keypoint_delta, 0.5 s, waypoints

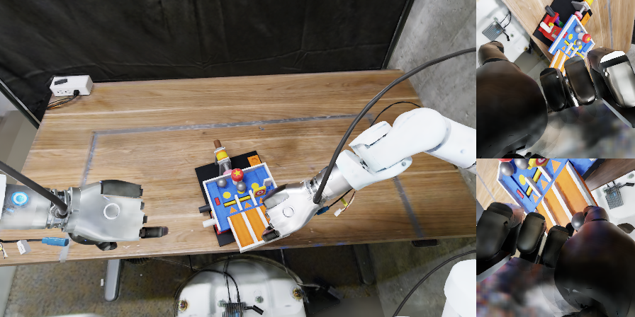R 93 666 259, -9 96 25, 94 0 34, 25, tips -17 -148 238, -17 -183 240, 3 -143 142, 23 -147 143, 40 -148 124. L -189 531 192, -10 96 28, 94 -1 34, 72, tips -52 127 234, -53 211 234, -19 151 138, 1 153 133, 18 163 120. Camera 875, 0 83 55, 100 0 0

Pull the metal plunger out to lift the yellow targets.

R500501501484501494515501505t497507502i498494501m500500500r500500500 L500500500504500502496500498t500500500i500499500m500500500
